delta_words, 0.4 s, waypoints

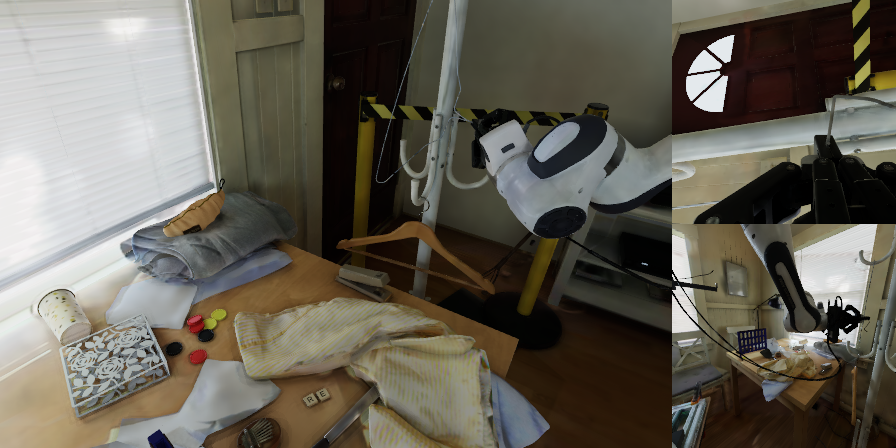R 301 266 840, -7 -11 99, -19 98 9, 2. Camera 651, 1 52 85, 100 -2 0

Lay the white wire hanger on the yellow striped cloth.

R left 4 up 98 near 16 tipaway 0 close 2
